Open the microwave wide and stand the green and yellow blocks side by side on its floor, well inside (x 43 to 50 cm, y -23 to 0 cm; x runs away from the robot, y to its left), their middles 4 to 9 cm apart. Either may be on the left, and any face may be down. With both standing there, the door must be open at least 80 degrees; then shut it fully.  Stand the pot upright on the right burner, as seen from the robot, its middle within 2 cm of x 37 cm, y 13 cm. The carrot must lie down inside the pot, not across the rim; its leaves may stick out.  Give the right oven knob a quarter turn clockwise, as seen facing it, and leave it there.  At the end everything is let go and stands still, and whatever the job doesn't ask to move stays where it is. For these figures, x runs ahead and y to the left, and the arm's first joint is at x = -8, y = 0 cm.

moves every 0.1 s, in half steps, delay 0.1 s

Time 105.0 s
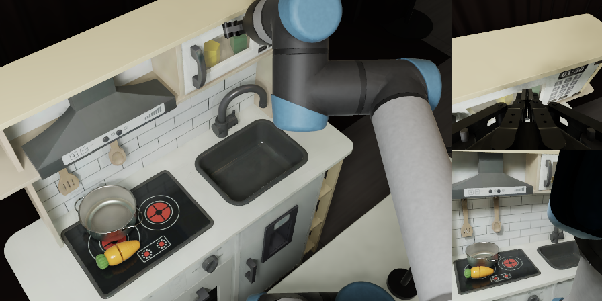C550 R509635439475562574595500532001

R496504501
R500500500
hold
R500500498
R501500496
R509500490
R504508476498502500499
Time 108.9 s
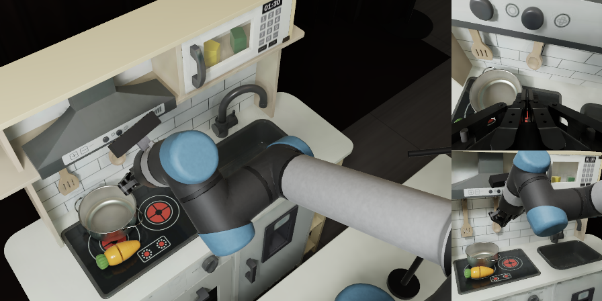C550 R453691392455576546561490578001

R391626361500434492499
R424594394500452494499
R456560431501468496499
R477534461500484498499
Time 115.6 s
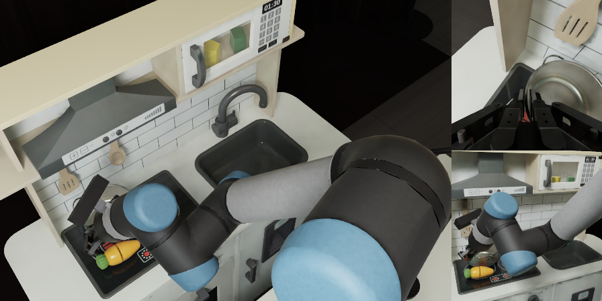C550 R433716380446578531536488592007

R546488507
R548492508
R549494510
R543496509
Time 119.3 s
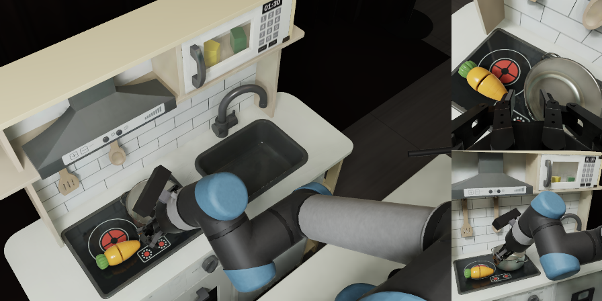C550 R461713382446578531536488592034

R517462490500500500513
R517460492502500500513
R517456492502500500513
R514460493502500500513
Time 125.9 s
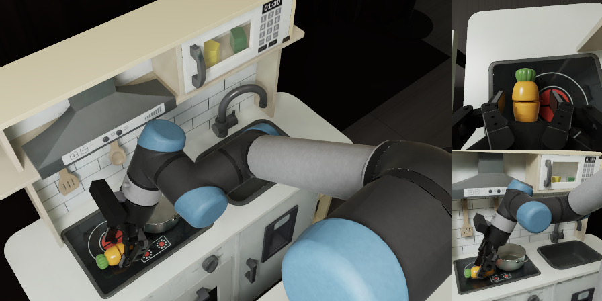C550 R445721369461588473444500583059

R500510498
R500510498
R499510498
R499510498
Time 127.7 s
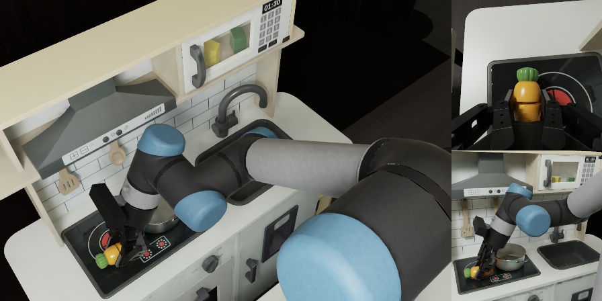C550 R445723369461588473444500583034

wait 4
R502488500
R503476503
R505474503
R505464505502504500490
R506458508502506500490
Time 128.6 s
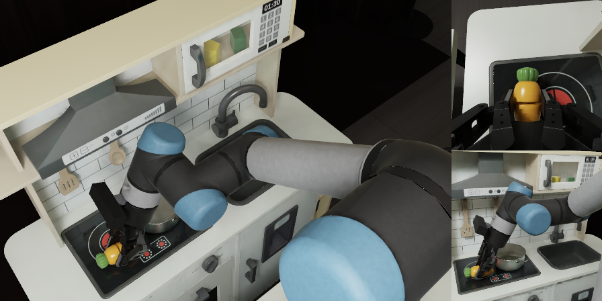C550 R445721369461588473444501583034

R506454508501510502490
R506456510501522502490
R504458509503534505490
R502460509502546507490
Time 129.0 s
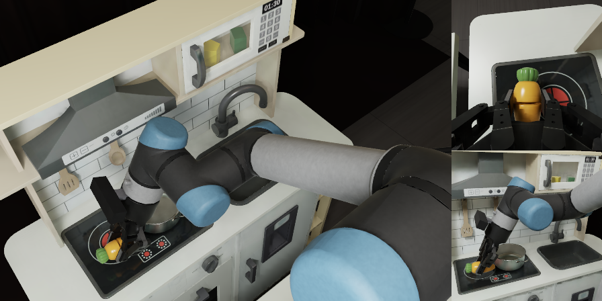C550 R446717370460588476449501586034

R502464509502554507490
R502464507502558507490
R502466507502560507490
R503466505502560507490
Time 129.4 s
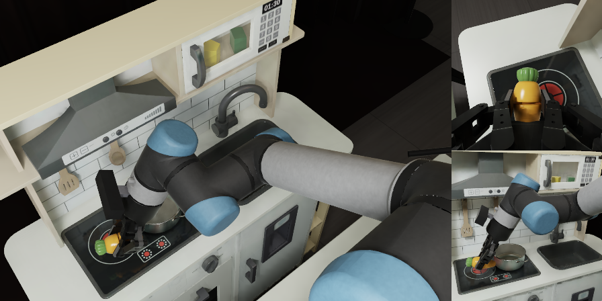C550 R446713371454587486470499595034

R503466505502560509490
R503468505502560509490
R503468505502560509490
R501468504502558509490
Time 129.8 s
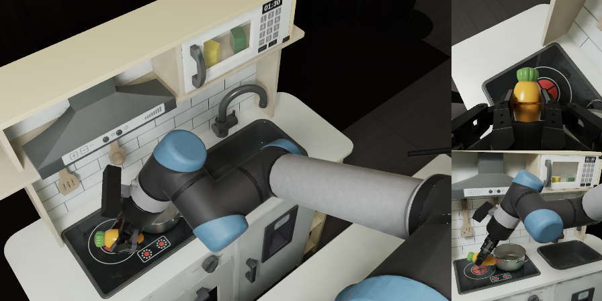C550 R447710371449586499494498600034

R501468502502556507490
R501474502502542507490
R500480500501528504490
R500486500501516504490
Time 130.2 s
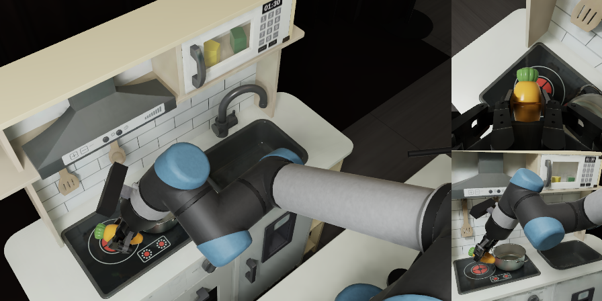C550 R447707372448585511515497599034

R500492500501508502490
R500494498
R500494498
R500494498
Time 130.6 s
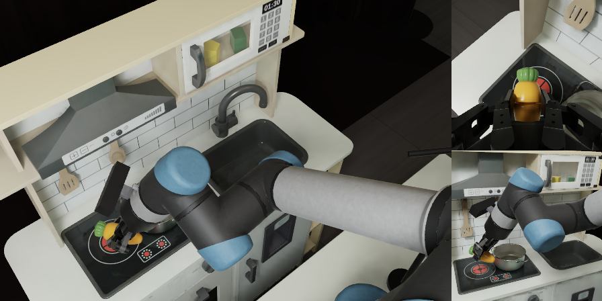C550 R447706372448585513519497598034

R500496500
hold
hold
hold
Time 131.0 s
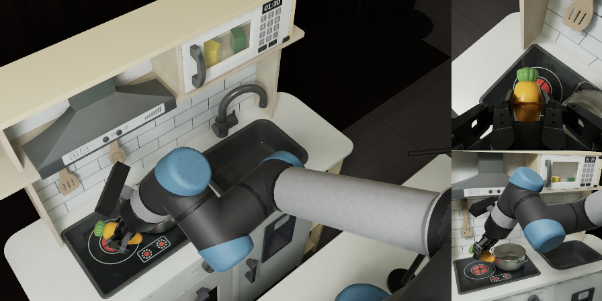C550 R447706372448584513519497598034

hold
R502502507498504500490
R508502525498518500490
R518502550498538500490
R532500578500560500490
R546496604500582502490
R558492620501596504490
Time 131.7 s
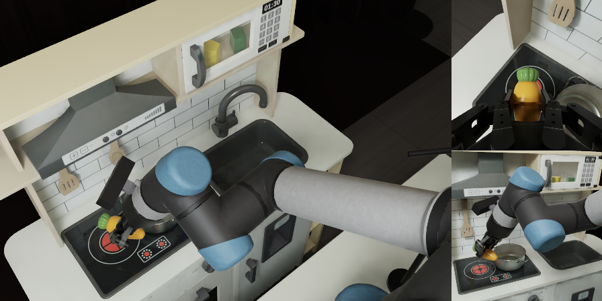C550 R449705378451584521535497594034

R565488626502602509490
R568486622505600514490
R562484606505590514490
R551486583505570514490
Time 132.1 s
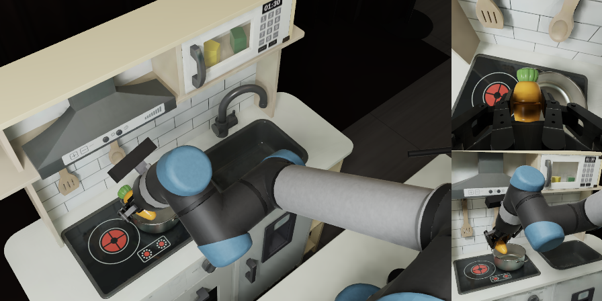C550 R457704392461582541570498572034

R536492554504548509490
R523496533502528507490
R512500517501514502490
R506504510500508502490
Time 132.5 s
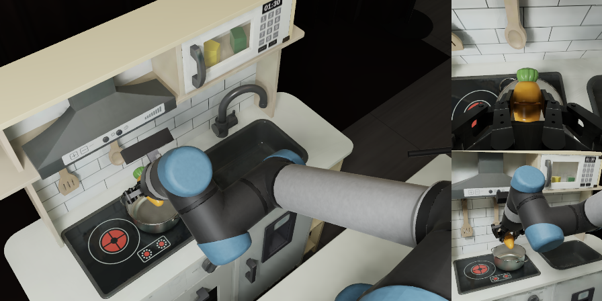C550 R461702398466580549582500557034

R505504505
R503504505
R501504502
R501504502
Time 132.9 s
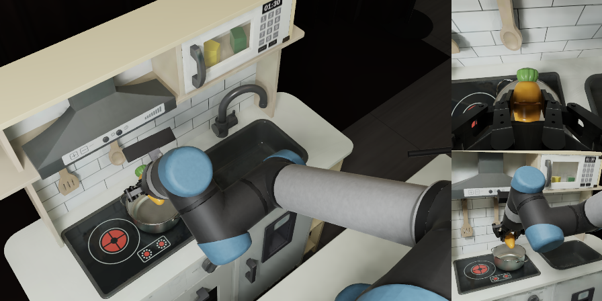C550 R461702399466580550583500556034

hold
hold
hold
hold
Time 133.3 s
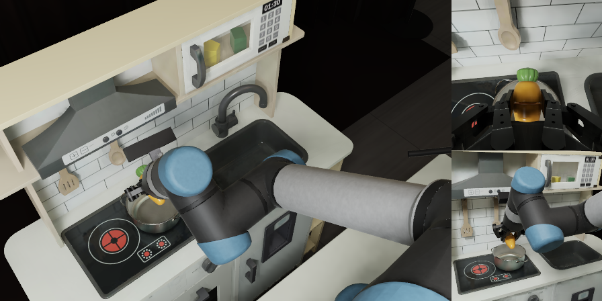C550 R461703399467580550583500555034

hold
R499510498
R499522498499498498490
R499534498
R499534498
R499538498
R499540498
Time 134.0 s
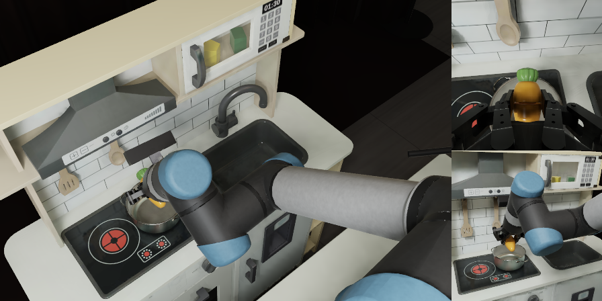C550 R461707399467581549583500556034

R499544498499498498490
R499544498
R499546498
R499548498497498497490
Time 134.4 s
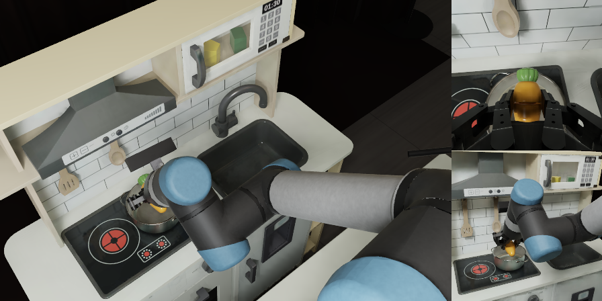C550 R461712399468581549583500556034

R499548498
R499540498
R499528498498498500514
R499518498498498500514
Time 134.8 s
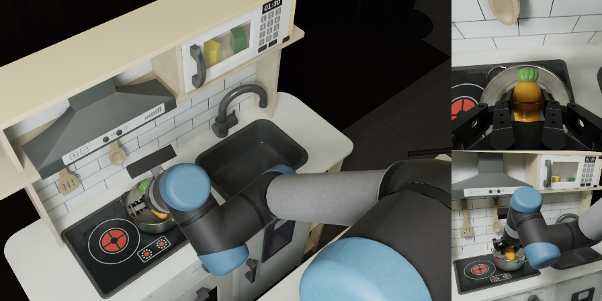C550 R461717399468582547583500557034

R499510498500498500514
R499504498500500500514
R500502500500500500512
hold
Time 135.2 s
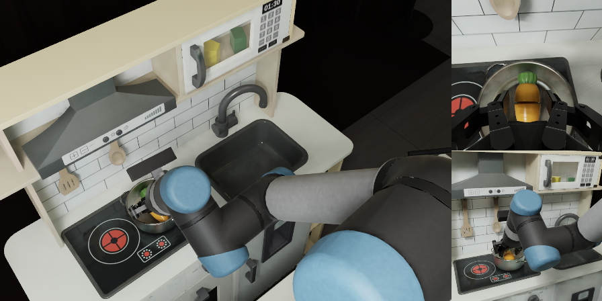C550 R461718399468582547582500557048

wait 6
R501488496
R501476494
R504464493
R503466495
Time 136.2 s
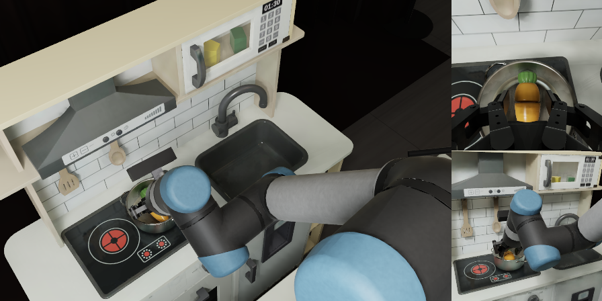C550 R461717398468582547582500557048

R504460493501502502500
R504458491503504503500
R507454489503506503500
R506458491504506501500
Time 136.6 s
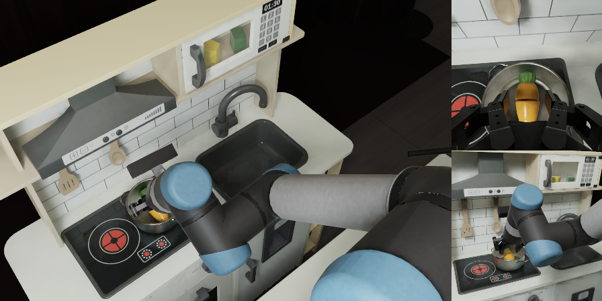C550 R462713397468582547583500556048

R509458488505512503500
R512458485509518504500
R515456481511522505500
R513464483509520504500
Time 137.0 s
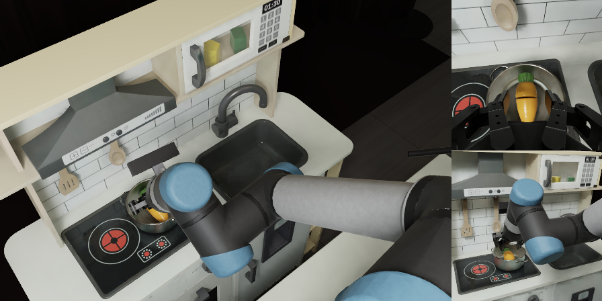C550 R463709396470581551586499551048

R516466479511524505506
R518468478511526505506
R521466474513530505506
R518470478511526505506
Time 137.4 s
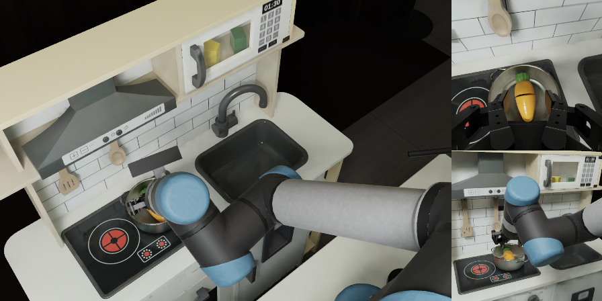C550 R465705394474578557591499542053

R520470476513526505500
R520470476513528507500
R520470476513528507500
R517476482509522504500
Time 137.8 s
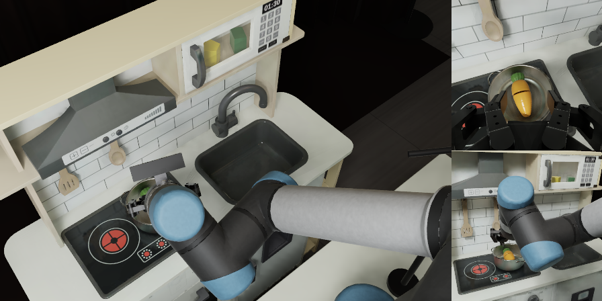C550 R468702391479574564595499531054

R512482486507514504500
R506488491504508501500
R503490495
R501492496
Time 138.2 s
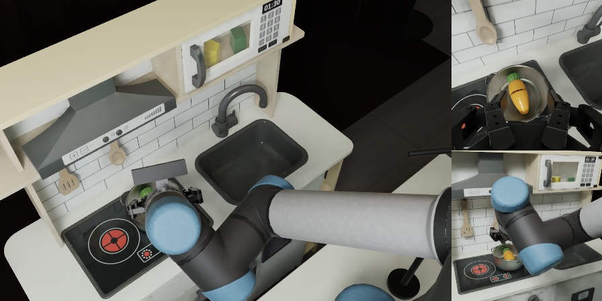C550 R469701389483573567597499526054

R500492498
R500494500
R500494502
hold
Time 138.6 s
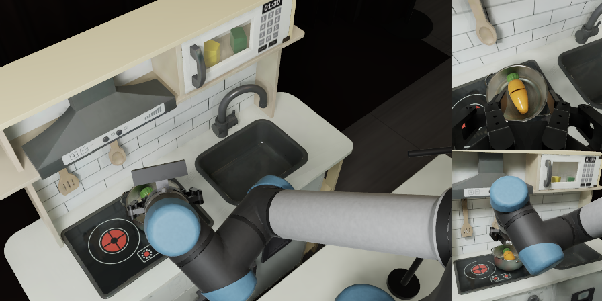C550 R469700389483572567597499525054

hold
hold
hold
hold
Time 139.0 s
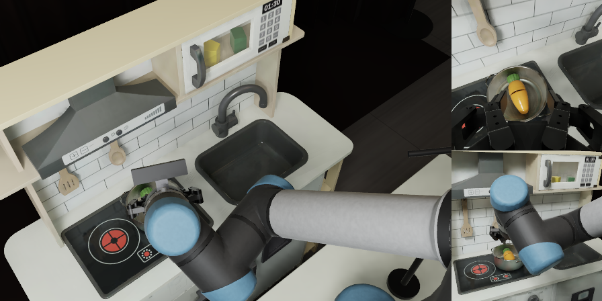C550 R469699389483572567597499525054

hold
R510520478501496490500
R538562423503482464500
R583606360509462430500
R631636315519444400500
R618612342518450412500
R634600354524446407500
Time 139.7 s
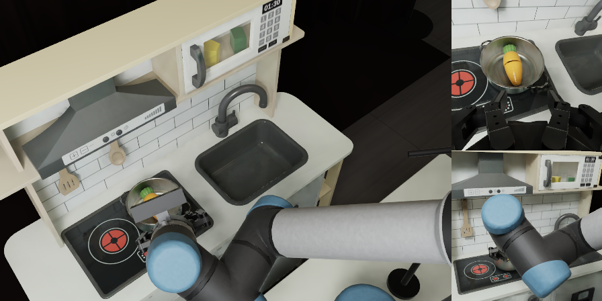C550 R479712373493573568587471539054

R616572391523452423500
R587548425518464445500
R557530453513476464500
R533516475507486481500
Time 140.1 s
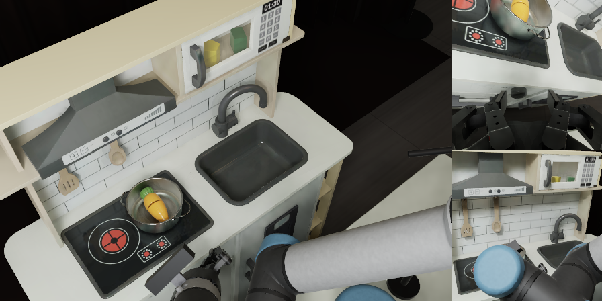C550 R491720361501568574567445550054

R518510486502494490500
R510506492501498494500
R507504496
R505504497
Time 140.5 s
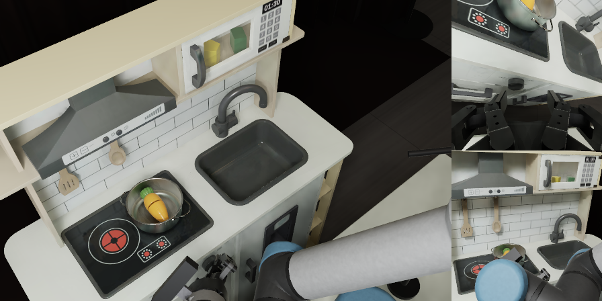C550 R493721359502567575564442551054

hold
hold
hold
hold
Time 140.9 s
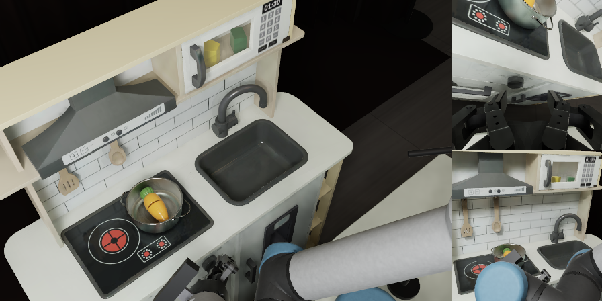C550 R493721359502566575563441550054

hold
R499510504505498495500
R500522508509498490500
R499532510514496485500
R500528508514498487500
R499532510514496485500
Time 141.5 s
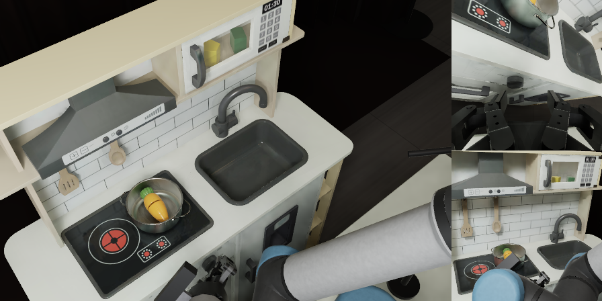C550 R493724360505563577560437548054

R501534511516496485500
R501538511517496482500
R501536511517498484500
R501538511517498482500
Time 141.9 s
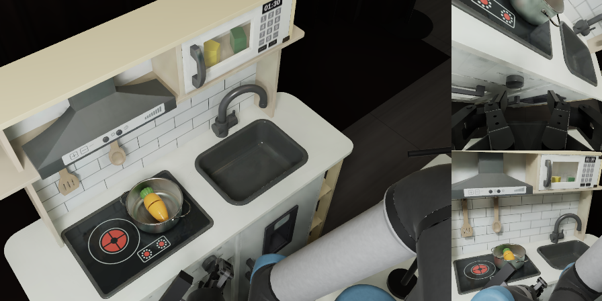C550 R494728361508558581555430545054

R501540511517498482500
R501542513519496480500
R501538511517496482500
R500538515519496480500
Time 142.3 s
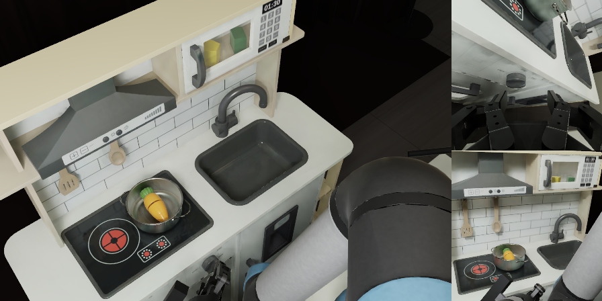C550 R494733363511551585549422540054

R499536518519496480500
R499534520519496480500
R498532522519496482500
R498526524517496482500
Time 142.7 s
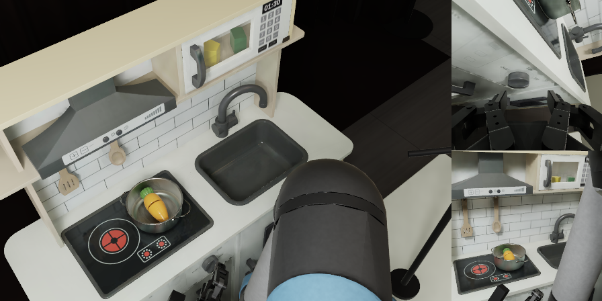C550 R494737365514543589541416534054

R496522524517498484500
R496520524514498485500
R496516524514498487500
R497514522511498488500
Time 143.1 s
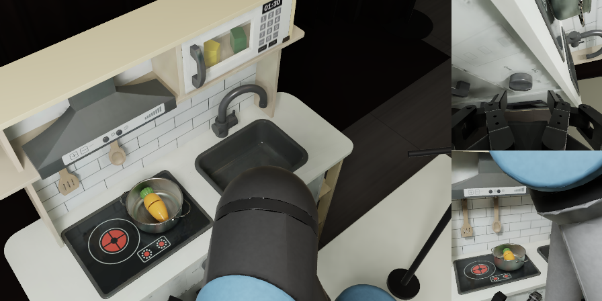C550 R494740367515536592535411529054

R497512520511498488500
R498512518511500490500
R498510516508500492500
R499508514508500494500
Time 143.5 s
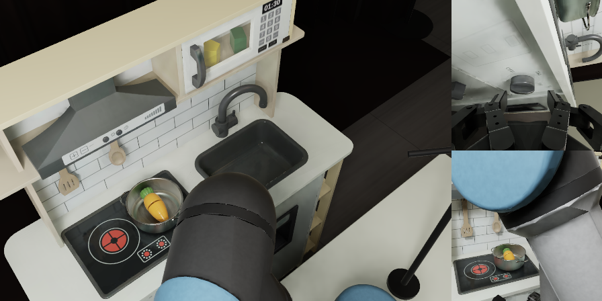C550 R494742369516531594531408525054

R499508514506500493500
R497506514506500493500
R497506512506500493500
R497506512505500495500
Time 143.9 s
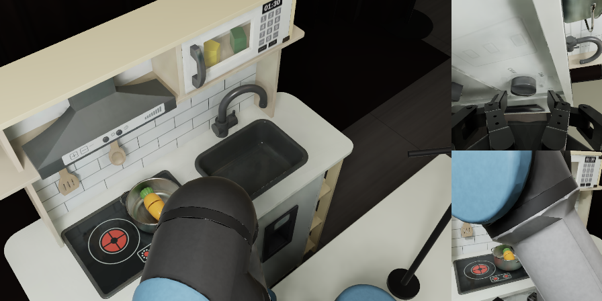C550 R494742371517528594528407523054

R498506510505500495500
R498506510505500495500
R498506510
R498504510505500497500
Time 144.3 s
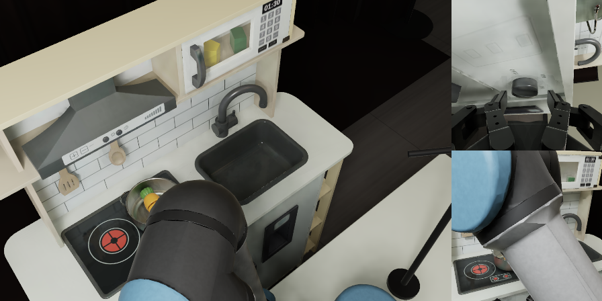C550 R494743372517526595526406521054

R498504510503500497500
R498504510503500497500
R498504510503500497500
R498504508505500497500
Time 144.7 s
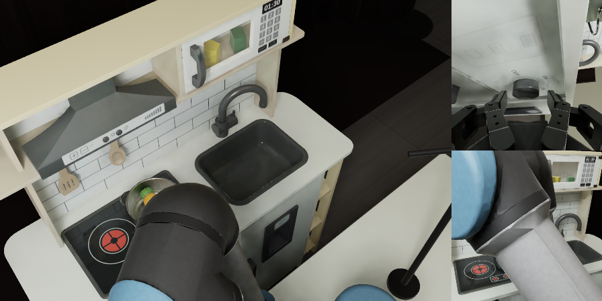C550 R494744372517524595524405520054

R498504508505500497500
R500504508505500495500
R500504508
R498504508
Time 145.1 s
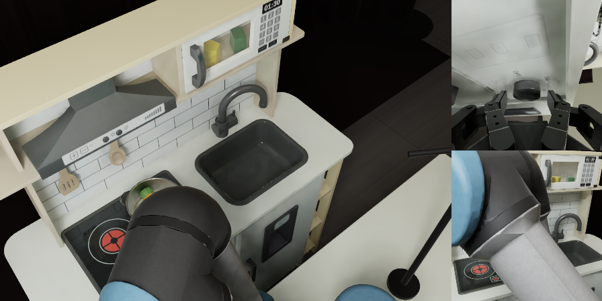C550 R494744373517522596523404518054

R499502506
R499502504
hold
hold
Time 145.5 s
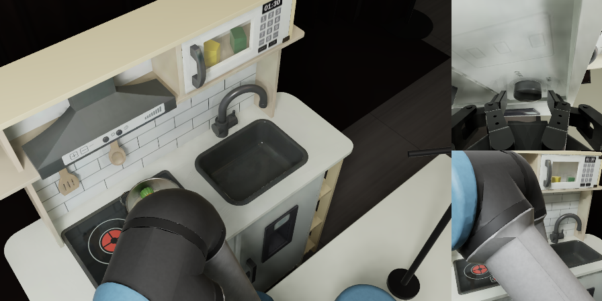C550 R494745374518521596522404517054

hold
hold
hold
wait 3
R500498502500498500489
